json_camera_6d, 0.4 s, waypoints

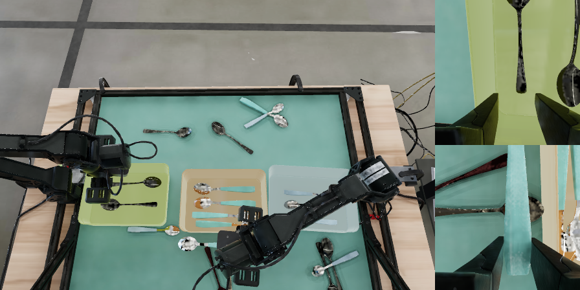R 63 270 888, -21 32 92, 10 -93 34, 20. L -315 86 974, 4 30 95, 0 95 -30, 30. Camera 1016, -2 -42 -91
{"right": {"position": [0.063, 0.270, 0.888], "rotation": [-0.973, -0.164, -0.163, 0.100, -0.933, 0.345], "gripper": 0.020}, "left": {"position": [-0.315, 0.086, 0.974], "rotation": [0.999, -0.012, -0.035, 0.001, 0.954, -0.299], "gripper": 0.030}}

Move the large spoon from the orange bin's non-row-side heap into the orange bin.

{"right": {"position": [0.103, 0.113, 0.954], "rotation": [-0.958, -0.144, -0.246, 0.032, -0.912, 0.409], "gripper": 0.000}, "left": {"position": [-0.315, 0.086, 0.974], "rotation": [0.999, -0.013, -0.036, 0.001, 0.954, -0.300], "gripper": 0.030}}
